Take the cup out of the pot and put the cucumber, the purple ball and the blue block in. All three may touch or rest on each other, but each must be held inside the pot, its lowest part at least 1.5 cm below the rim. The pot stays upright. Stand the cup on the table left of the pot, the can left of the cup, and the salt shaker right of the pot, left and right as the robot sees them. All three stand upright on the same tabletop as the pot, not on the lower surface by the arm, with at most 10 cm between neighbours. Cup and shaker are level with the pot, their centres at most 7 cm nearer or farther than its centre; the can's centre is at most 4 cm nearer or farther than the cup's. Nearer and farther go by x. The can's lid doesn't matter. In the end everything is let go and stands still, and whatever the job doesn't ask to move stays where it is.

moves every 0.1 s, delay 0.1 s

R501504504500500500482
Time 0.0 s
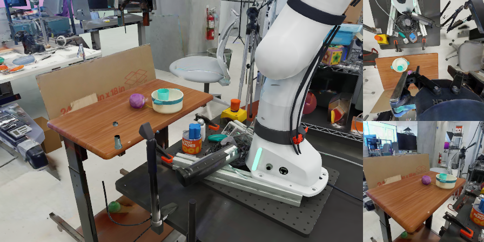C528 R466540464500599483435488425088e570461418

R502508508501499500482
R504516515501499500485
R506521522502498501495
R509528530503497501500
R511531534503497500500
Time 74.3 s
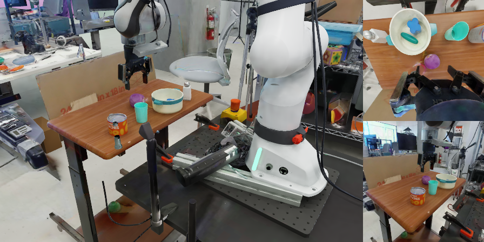C528 R456607519500600500436500424088e531475455

hold
hold
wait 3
R501504499
R501509499
R500517499
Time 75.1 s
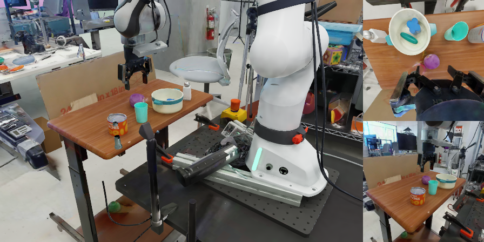C528 R455607518500600500436500423088e531475456

R499523499
R497527500
R496529501
R496529502
R496527503
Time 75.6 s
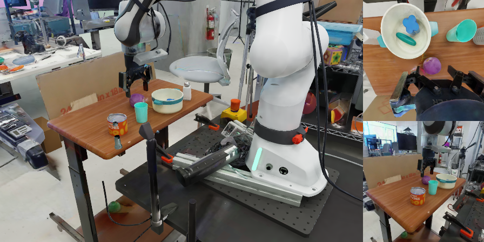C528 R456615517501600498436499423088e528478458

R496523503
R496519504
R496513504
R496509504
R497505504502500501460
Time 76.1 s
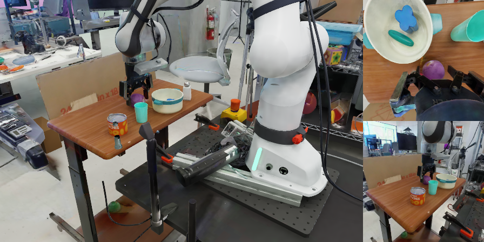C528 R456623517501600498436499423088e525481461

R497503504503500501460
R497501504502500500460
R498501503502500500460
R498501503502500500460
R499501503502500500460
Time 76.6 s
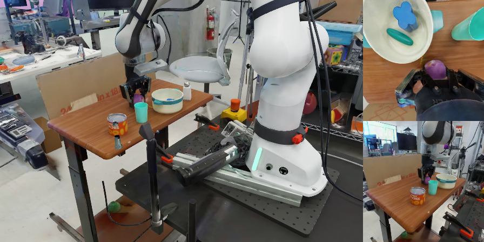C528 R455624517500600498436499423056e524482462

R499501503502500500460
R499501503502500500460
R499496503502500500460
R499490503
R499481503
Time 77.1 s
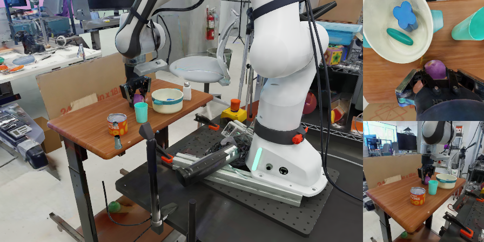C528 R455624517500600498436499423055e525482462

R500473502
R506463500501501499490
R513456498501503499490
R524456497500505498490
R535459496500507498490
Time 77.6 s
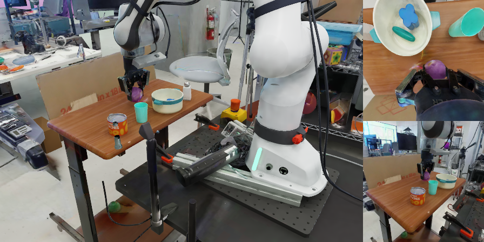C528 R454615520498600500435499424055e527479459

R545467494500509498490
R551474493499510498490
R553479491499510499490
R551483490499510499490
R540486489499508499490
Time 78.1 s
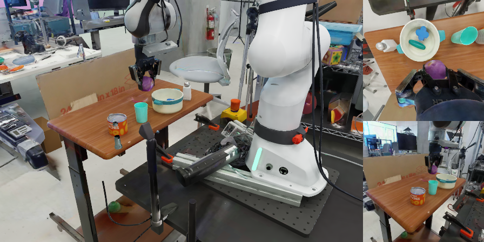C528 R467606522500600501429500429055e535472455

R534488489499507500490
R529490489499506500490
R526491490499506501490
R522492491499505501490
R519494492500504501490
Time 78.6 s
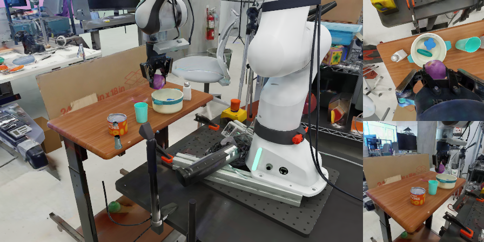C528 R477604521501600500425501433055e541469451

R517496492500503501490
R515498493
R514498494
R511500495
R508501495
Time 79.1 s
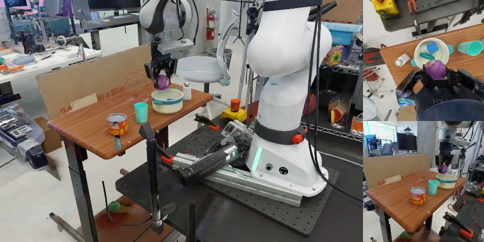C528 R481605521502600499424501435055e542468450

R506500495
R505499496
R505498496
R504497497
R504497497
R504497497
R504497497
R504497497
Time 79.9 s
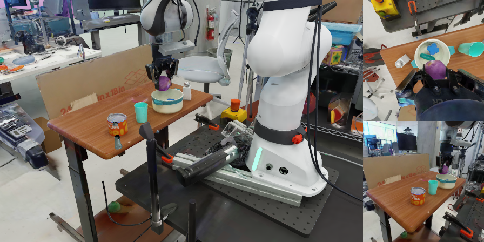C528 R482606520501600500424501435055e542468450

R504497496
R503496496
R502497497
R500497497
R499498498
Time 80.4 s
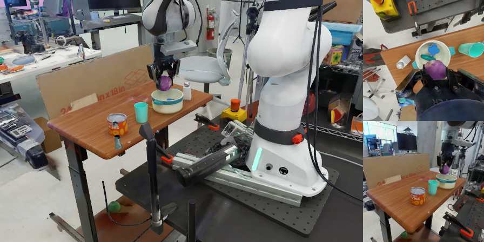C528 R483605520500600500423500436055e543467450

R499499498
R499499498
R499499498
R499499498
R499499498
R499499498
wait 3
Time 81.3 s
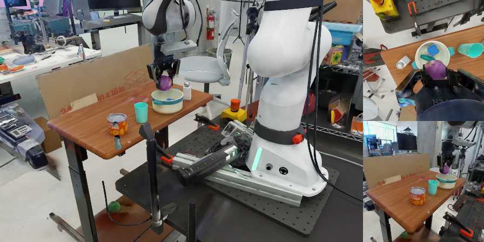C528 R483605519500600500423500436055e544467449

hold
hold
hold
R500508500
R499515500
R499523500
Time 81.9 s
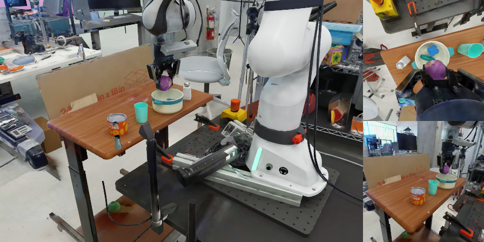C528 R483605519500600500423500436055e543467449

R498530500
R497529501
R497526502
R497519503
R496514503
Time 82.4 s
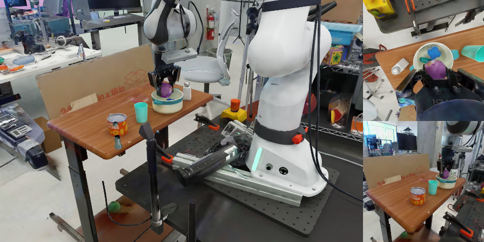C528 R483612518500600500424500436055e541469452

R496510503500500500517
R496508503500500500517
R497507503499500499517
R497507503499500499511
R497501503
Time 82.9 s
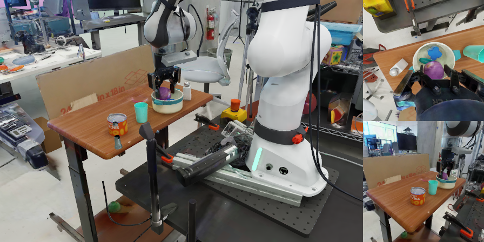C528 R483614518499600501424500436070e540470453

R497496503
R497487503
R497479503
R498468501
R499461500
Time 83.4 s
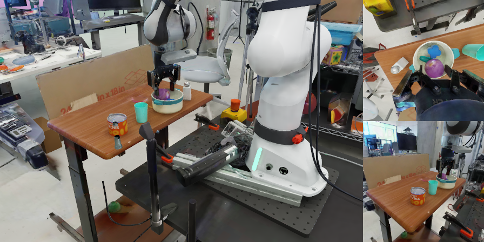C528 R482611519499600502424500436072e541469452

R500459499
R501460499
R502466499
R502472499
R501480499
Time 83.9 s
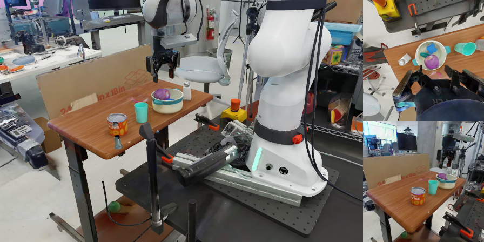C528 R482598519498600502424500436072e547465445

R501485499
R501491500498500498500
R501495500498500498500
R501497500498500498500
R501498500498500497500
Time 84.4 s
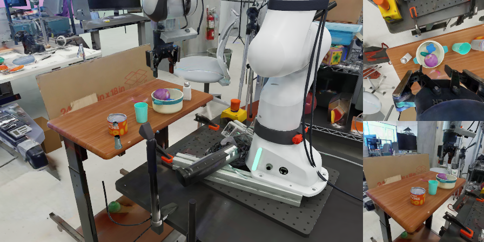C528 R482594519498600502424500435072e549464443

R501498500498500497500
R501498500498500497500
R501498501498500498500
R502498501498500498500
R501498502
R501499501
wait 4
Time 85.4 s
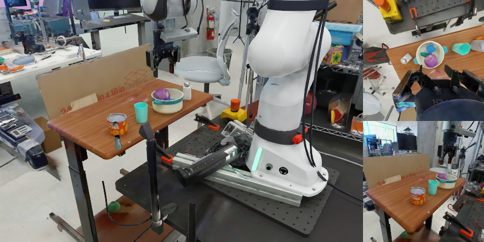C528 R482594519498600501424500435072e549464443

R500499502
R499499502
R499500502
R500501502
R500502502
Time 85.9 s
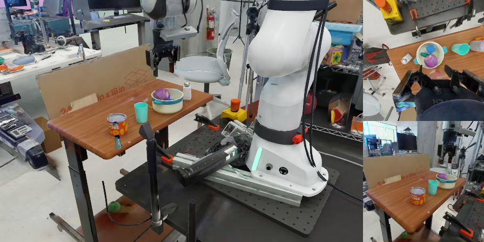C528 R482593519499600500424500435072e549464443

R500502502
R500502502
R500502502
R500502502
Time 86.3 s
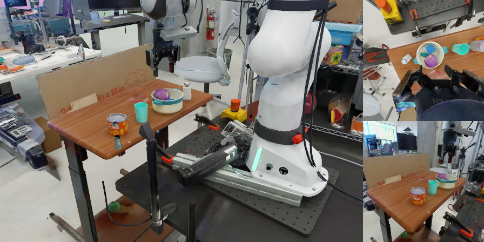C528 R482593519499600500424500435072e549464443

done
